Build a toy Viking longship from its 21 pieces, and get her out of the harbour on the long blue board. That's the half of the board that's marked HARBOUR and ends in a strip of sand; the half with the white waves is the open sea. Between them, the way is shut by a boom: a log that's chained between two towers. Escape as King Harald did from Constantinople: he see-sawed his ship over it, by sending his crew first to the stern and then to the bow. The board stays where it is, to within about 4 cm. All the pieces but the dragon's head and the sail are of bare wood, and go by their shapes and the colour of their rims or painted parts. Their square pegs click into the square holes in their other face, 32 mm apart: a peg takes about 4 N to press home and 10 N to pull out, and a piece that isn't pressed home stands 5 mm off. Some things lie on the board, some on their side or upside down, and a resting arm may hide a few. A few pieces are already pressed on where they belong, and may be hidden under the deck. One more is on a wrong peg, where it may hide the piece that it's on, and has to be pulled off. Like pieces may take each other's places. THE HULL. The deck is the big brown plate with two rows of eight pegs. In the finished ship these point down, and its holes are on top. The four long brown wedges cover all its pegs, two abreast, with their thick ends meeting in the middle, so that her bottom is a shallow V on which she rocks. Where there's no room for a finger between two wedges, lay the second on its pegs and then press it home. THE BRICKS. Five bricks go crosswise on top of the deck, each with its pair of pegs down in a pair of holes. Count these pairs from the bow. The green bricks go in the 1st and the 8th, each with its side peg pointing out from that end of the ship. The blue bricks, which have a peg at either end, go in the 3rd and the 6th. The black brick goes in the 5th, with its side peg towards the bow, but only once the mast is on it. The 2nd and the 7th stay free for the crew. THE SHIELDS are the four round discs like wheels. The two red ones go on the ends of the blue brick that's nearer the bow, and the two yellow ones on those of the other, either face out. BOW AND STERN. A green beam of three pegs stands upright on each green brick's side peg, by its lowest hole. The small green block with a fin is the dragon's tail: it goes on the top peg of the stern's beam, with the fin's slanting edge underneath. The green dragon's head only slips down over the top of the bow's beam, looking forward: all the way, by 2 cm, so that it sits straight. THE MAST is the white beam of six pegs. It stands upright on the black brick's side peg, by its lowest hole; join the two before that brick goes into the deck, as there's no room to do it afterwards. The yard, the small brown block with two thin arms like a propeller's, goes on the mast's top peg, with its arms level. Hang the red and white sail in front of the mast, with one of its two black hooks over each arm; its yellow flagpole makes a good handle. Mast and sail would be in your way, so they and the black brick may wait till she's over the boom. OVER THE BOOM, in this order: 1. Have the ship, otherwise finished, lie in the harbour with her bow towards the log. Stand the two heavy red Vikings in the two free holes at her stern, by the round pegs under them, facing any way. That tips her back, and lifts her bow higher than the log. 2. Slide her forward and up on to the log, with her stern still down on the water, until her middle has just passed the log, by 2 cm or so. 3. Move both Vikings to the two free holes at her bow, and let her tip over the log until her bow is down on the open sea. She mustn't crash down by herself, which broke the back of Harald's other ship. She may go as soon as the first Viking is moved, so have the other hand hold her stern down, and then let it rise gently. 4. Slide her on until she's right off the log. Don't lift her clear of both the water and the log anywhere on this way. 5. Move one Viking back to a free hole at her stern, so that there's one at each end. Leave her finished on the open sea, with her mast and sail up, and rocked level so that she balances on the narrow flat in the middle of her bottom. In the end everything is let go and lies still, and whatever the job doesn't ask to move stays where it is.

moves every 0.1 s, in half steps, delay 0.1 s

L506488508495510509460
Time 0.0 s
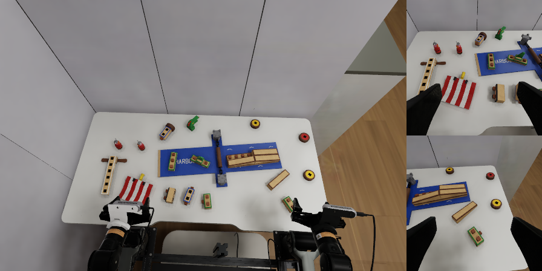C561 R595712297511555583599502486100 L440712299507553585600497494100

L512476516488520516460
L525458541481540531470
L536444559475554540489
L549446581471566544500
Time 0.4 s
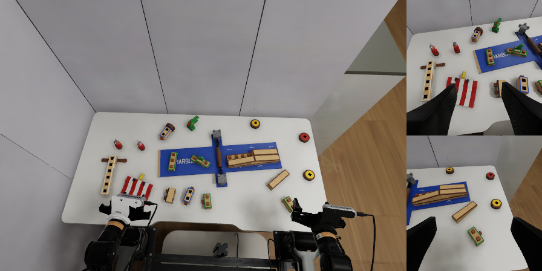C561 R595712297511555583599502486100 L442709303511561578598507481057

L557450596473572545500
L569472609474576541500
L575488618474578538500
L584514623475580534500
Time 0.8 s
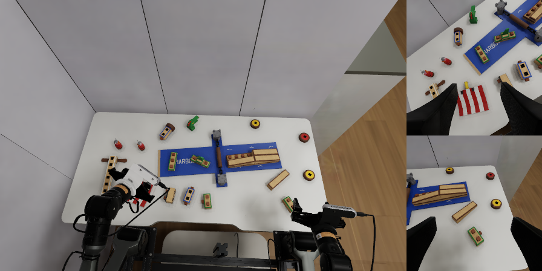C561 R595712297511555583599502486100 L450703319520578560578525442056

L589532625476582533500
L598558619478584528500
L603576616477584525500
L605598602477580520500
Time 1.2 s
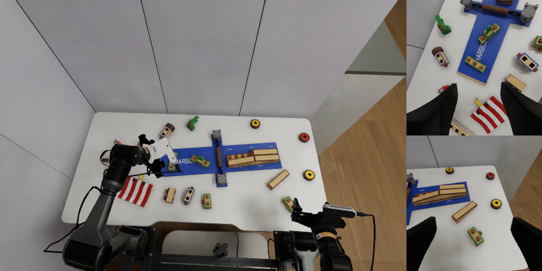C561 R595712297511555583599502486100 L463710340525590535537524410056

L604608590478578515500
L602624572479574511500
L598632561481572510500
L592636541482568505500
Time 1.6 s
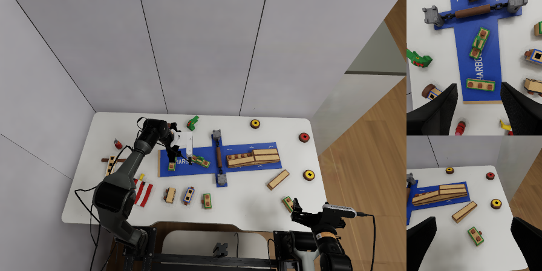C561 R595712297511555583599502486100 L479730356526596511493513401056

L585638530483564504500
L567612515486550501500
L553586507489538501500
L534544501493520499500
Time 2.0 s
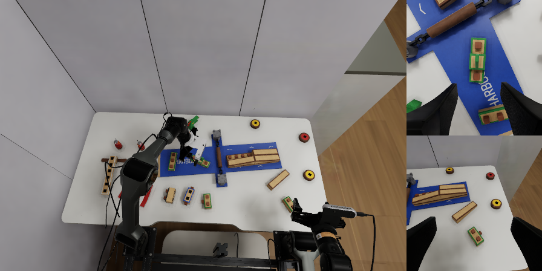C561 R595712297511555583599502486100 L490753362523597493461503408056

L520514499497510497500
L512498495
L511494497
L510496495
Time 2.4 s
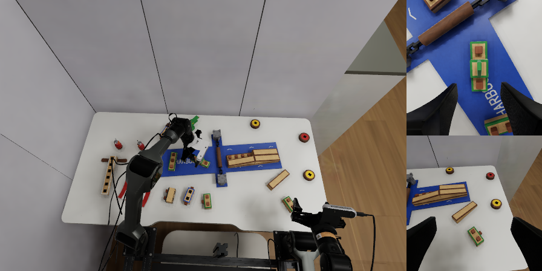C561 R595712297511555583599502486100 L492757362522597491455502410056

L510496495
L508496497
L505496497
hold
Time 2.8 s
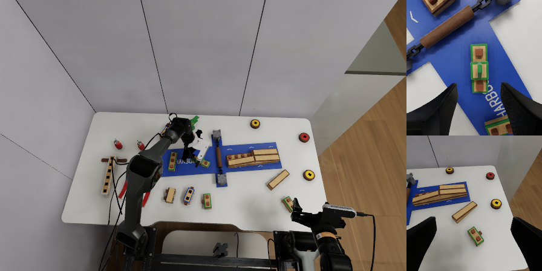C561 R595712297511555583599502486100 L493757362523597490455502411056

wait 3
L504518498
L510536495
L512550492497500500500
L511560491
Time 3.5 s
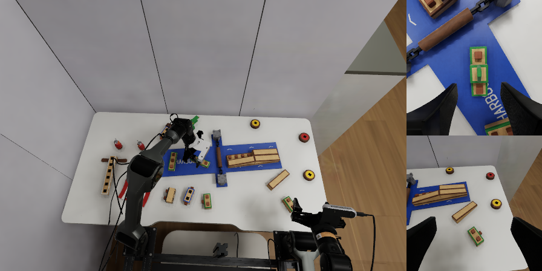C561 R595712297511555583599502486100 L494759361523597489455501411056

L509558492
L509554492
L507538495
L503522497
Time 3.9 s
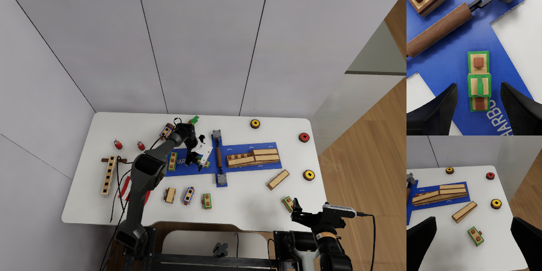C561 R595712297511555583599502486100 L496767360523597488455500411056

L499512499501498501461
L497508497501498501461
L497508497500498500476
L496508499500500500488
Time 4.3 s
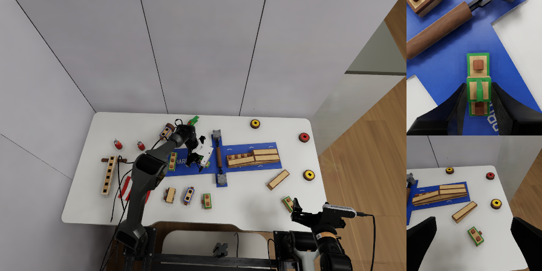C561 R595712297511555583599502486100 L497768360524597489455501411030

L496508499500500500488
L497506497499500501488
L497478497
L497452497
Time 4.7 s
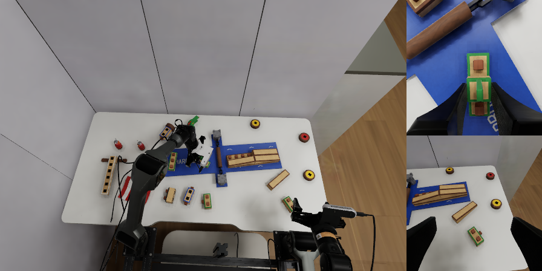C561 R595712297511555583599502486100 L497768360524597489455501411030

L504430487493478496490
L512412481487458491490
L518420476478438486490
L521440465469426483490
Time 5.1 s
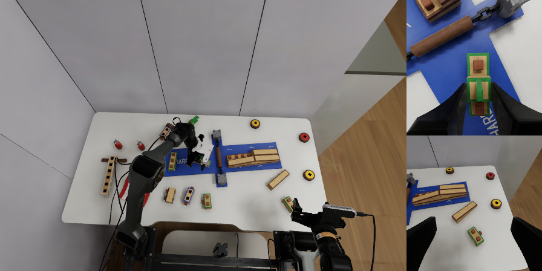C561 R595712297511555583599502486100 L498760357527595487467497406030

L520454462464420484490
L519456466461418484490
R510488522502500491460 L521454473461418484490
R521476543505500486460 L520452478461418484490
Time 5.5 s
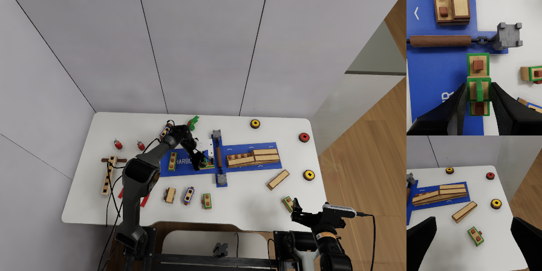C561 R595712297511555583599502486092 L501754349540590482508477403030

R528454586511494470469 L519452479459418485490
R532438620516488455488 L517452483458420487490
R508436647521474446500 L516452485457420486490
R482440658522462442500 L515452486455422487490
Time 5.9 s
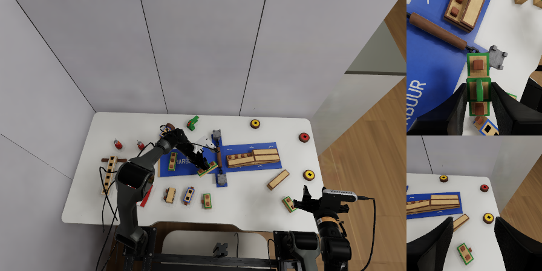C561 R600705311516550585599487489054 L505749343553583482547454424030

R442460655524450443500 L512452487454422486490
R414476648521440446500 L509452490452424484490
R380500626519432455500 L508454491450426485490
R360518606515428462500 L508456494450426485490
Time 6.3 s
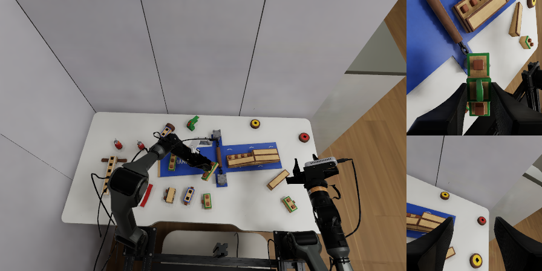C561 R591699336504537593590458512054 L506744339564575486568435466030

R346536577511424472500 L505456494448428486490
R339550555509422478500 L503456497447428485490
R333562522504420487500 L500458497447430482490
R331570497498418493500 L499460499447430482490
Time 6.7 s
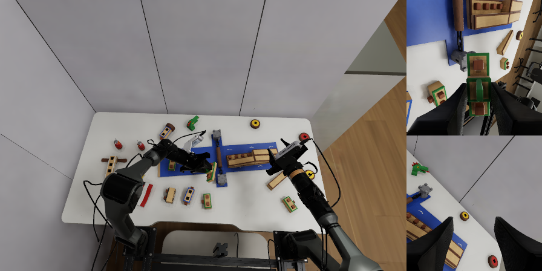C561 R567706350472534590570443544054 L507739337573568492568429517030

R337578470493418499500 L497462500445432481490
R343578448490418505500 L494462500444434482490
R356574430486424509500 L493464502444436479490
R369568421484428512500 L490466502444436479490
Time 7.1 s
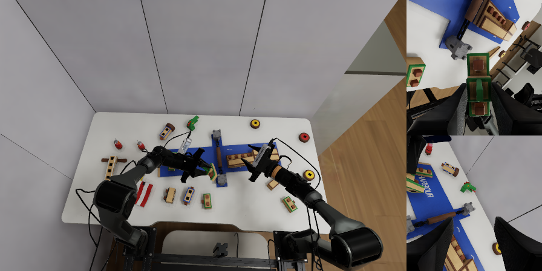C561 R540720347436539566542446573054 L506736335580561500547438562030

R389558426485440511500 L492470503455448481490
R403548435488450511500 L492472506465460485490
R419532468493470507500 L495476509482476490490
R429522496499484504500 L498480509493488493490
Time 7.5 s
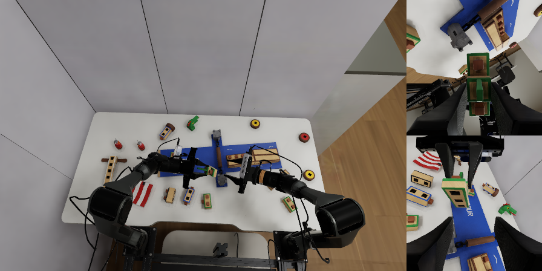C561 R523731335417540538519456588054 L505734334583556508522455586030

R455510508502494504500 L500482508500496494490
R478502510 L500482508
R492498506 L502484507
R493494502 L502484507
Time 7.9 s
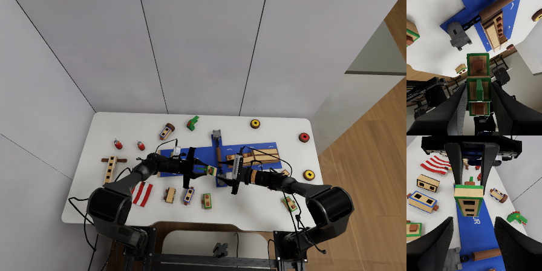C561 R516734335415540534516457589054 L504733335583555510518457588030

R493494502 L502484504
R493494502 L503486503
R496494502 L503488503
R497496500 L503492503
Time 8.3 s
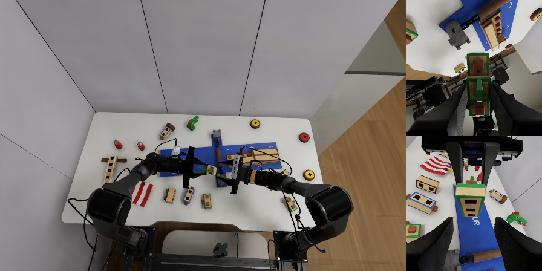C561 R516733335414539534516457589054 L504732335583554510518456588030

L501494501
L500498503
hold
hold
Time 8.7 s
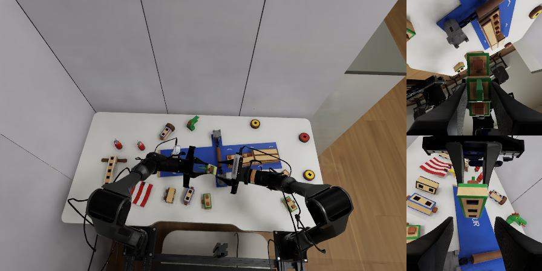C561 R515733335414538534516457589054 L505731335584554510518456588030

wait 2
R485506502
R468510506
R459514509
R463516515
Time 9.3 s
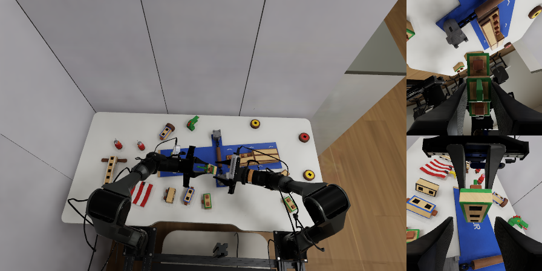C561 R512733335414537533515457589054 L505731336584554510517456588030

R479514511
R493510507
R500508503498502496464
R503508503500502497464
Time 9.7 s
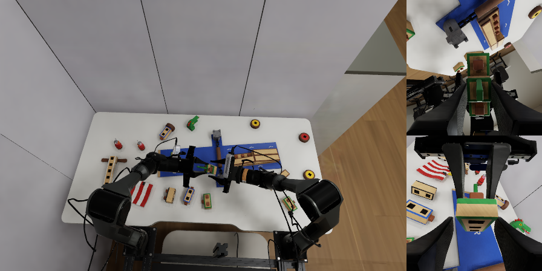C561 R508735337413537534516457589047 L505731336584554510517456588030

R503506503500502497479
R503506500500502497488
R503508500497502497488
R503508500497500497488
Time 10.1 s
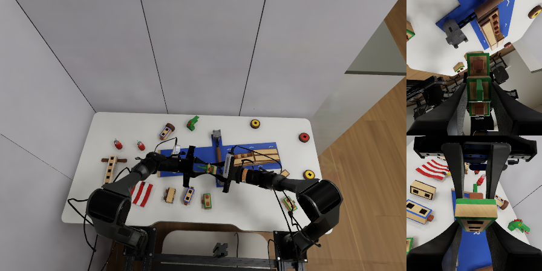C561 R508735337414537534516456588031 L505731336584554511518455588030

R503506500
R503506500
R503506500
R503504500
R503504500
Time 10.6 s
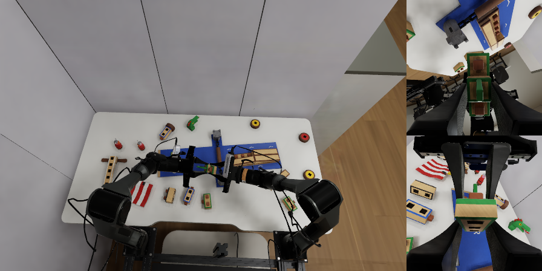C561 R508735337414538534516456588031 L505731336584554510518455588030

R503504500
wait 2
R509512502498502496490 L497498503501498501490
R514522505497506492490 L493498507503496503490
R522532506494508489490 L489498512503494503490
R529542507492508485490 L487498515504494504490
R533546505492510485490 L484496518506492505490
R539554508489512482490 L480496520507490504490
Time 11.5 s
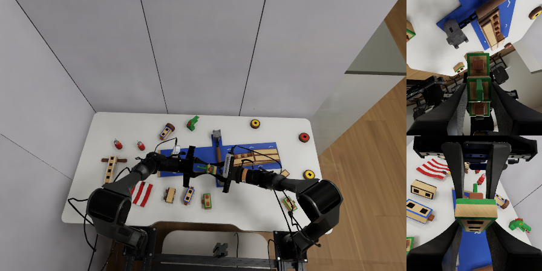C561 R508735337414538534516457589031 L505732336584554510517456588030

R544558507489512479490 L476496524507490504490
R550564507486514480490 L473494524509490505490
R554568508486514477490 L469492526509490505490
R559570509486514477490 L466492529509488505490
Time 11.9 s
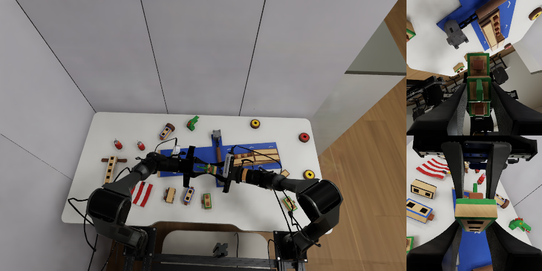C561 R508735337414539534516457589031 L504732336583554511517456588030

R559570509486516477490 L465492528509488505490
R530538497494506489490 L481494512506494502490
R504502496 L489498503
R497492497 L492502500
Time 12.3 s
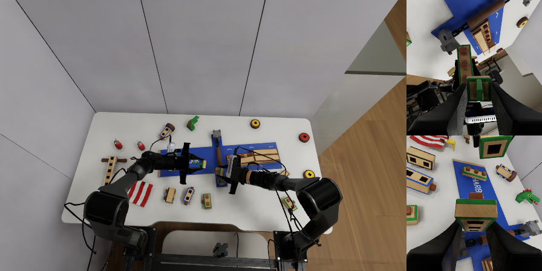C561 R518748339424554537518462591031 L500730340582554517512453588030

R497490497 L494502500
R496490496 L494502500
R496490496 L496504499
R496490496 L496502499
R494490498 L496504499
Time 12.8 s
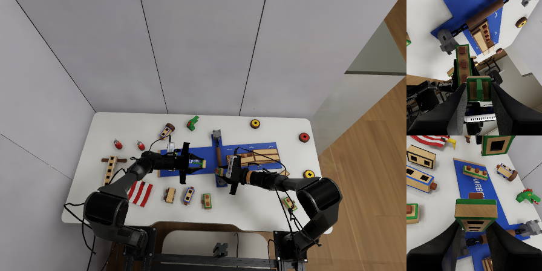C561 R518748338424554537517462591031 L500730340582554518512453588030

R496490499 L496504499
R499494501 L496504499
R499496501 L499504499
hold
